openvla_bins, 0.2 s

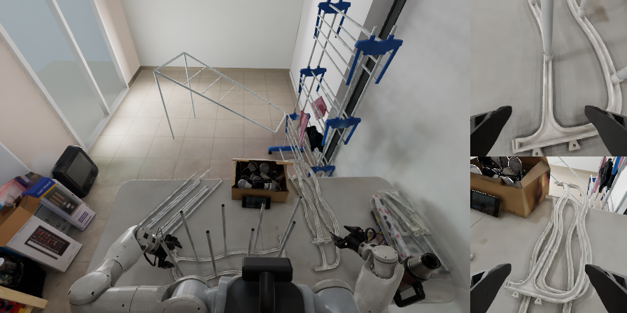R 493 359 1054, -27 -17 95, 94 -27 22, 82. L -286 494 1096, 52 60 60, -6 73 -68, 82. Camera 1196, 1 -68 -74

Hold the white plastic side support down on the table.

128 128 128 128 128 128 255 132 131 133 128 128 128 131
